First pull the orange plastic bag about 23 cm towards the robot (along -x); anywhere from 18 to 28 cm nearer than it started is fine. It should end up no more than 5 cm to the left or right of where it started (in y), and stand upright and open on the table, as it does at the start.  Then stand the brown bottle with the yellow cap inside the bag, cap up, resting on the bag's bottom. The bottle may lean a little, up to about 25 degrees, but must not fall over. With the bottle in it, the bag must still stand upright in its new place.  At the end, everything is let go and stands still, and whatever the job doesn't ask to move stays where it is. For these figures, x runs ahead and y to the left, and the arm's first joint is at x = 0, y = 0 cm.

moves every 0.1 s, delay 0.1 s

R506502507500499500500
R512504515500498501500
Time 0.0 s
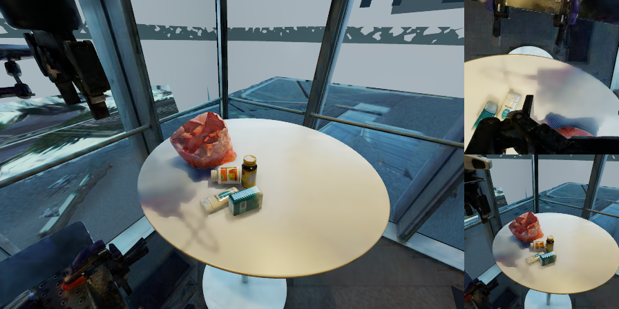C532 R437531327496600508416493553088e371462225

R521506526499496501495
R528507535499494501495
R531506538499493502500
R533506541498493502495
R535506542498493502495
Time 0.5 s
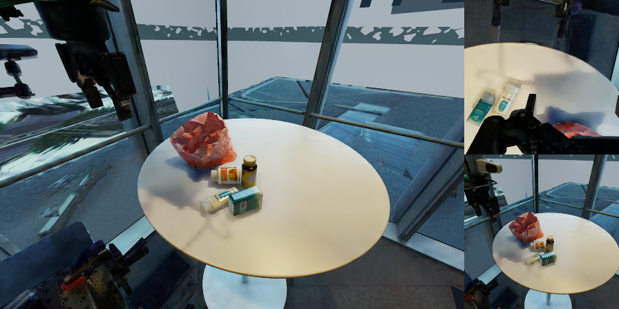C532 R444534336495600507414492550082e377456234

R536506544498492502500
R528504535498493501500
R529504536498493501500
R530504537499493501500
R534504541499493501500
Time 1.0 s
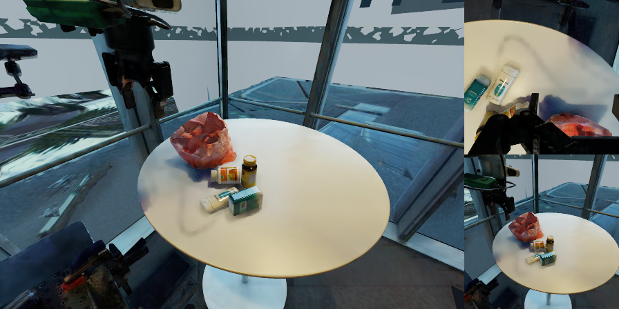C532 R453538348492600505410491544078e389449249

R528503533499494500500
R529504535499494501492
R530505538499493501492
R534505542499492501494
R528504535500493500500
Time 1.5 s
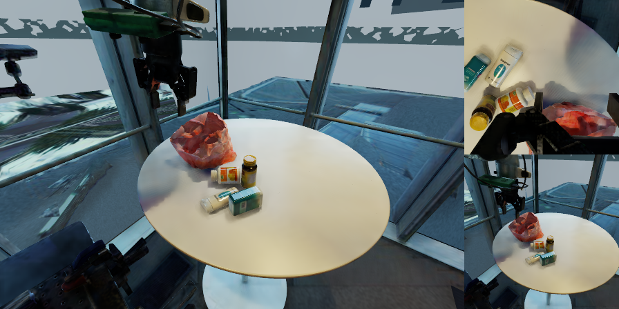C532 R462540359491600503408490538070e399447262

R529506536500493501495
R530507538500493501495
R533507542500492501500
R527505535500494501500
R527506536500496501500
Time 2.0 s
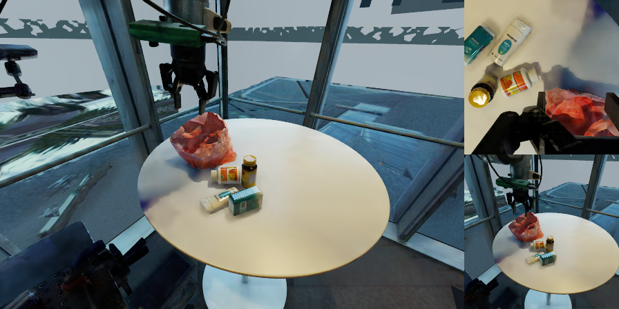C532 R471543369490600501406490532065e407448274

R528507538
R529507540
R524505533
R522506531
R520505528
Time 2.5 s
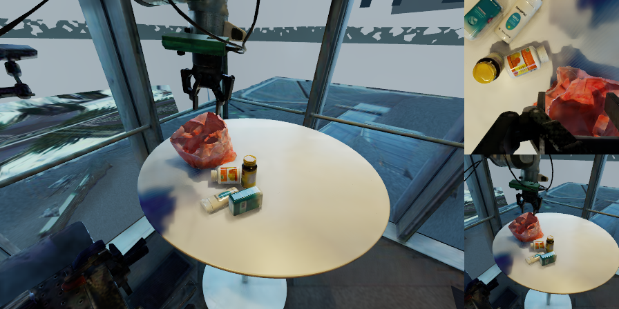C532 R480548380491600500405491530065e415452286

R518503526
R516502524
R513501520
R510499516
R508498513
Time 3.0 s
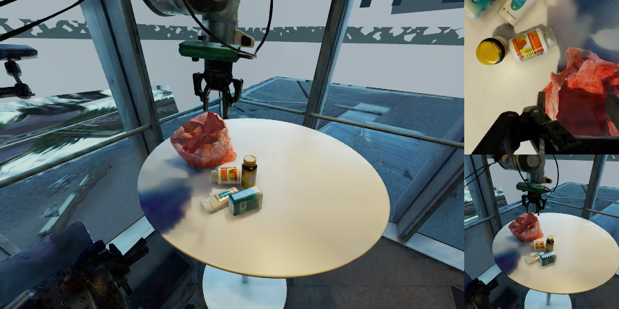C532 R485551387491600501405491530065e420456294

R507497511
R507497510
R507497510
R507498510
R505498508
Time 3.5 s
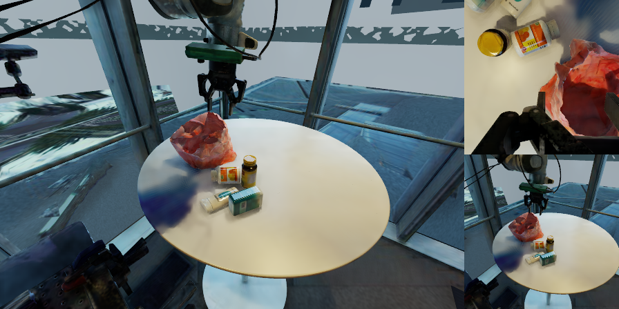C532 R488552391491600501405492530065e422459297

R503497506
R502496504
R501495503
R500494502
R501495502
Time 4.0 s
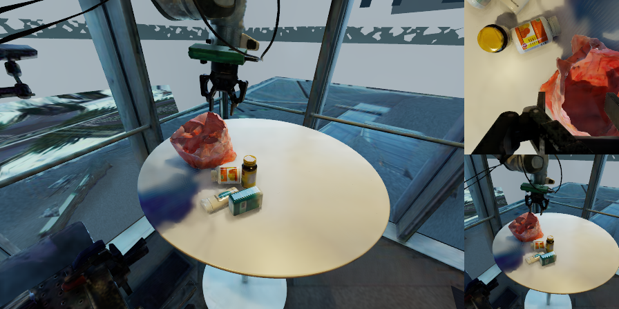C532 R489552392490600501405490529065e423460298

R501497501
hold
hold
hold
hold
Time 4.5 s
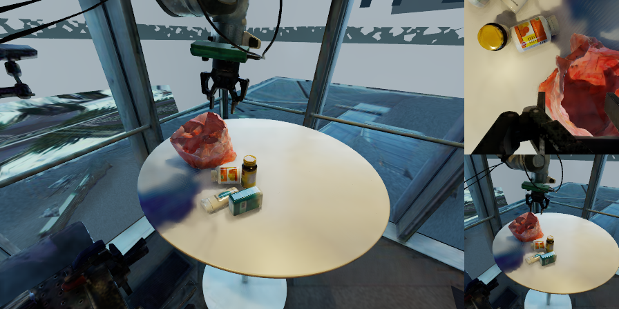C532 R489551392489599501405489529065e424460299

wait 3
R501508505500499500500
R502516509
R503530513500497500500
R504538516
R504535516
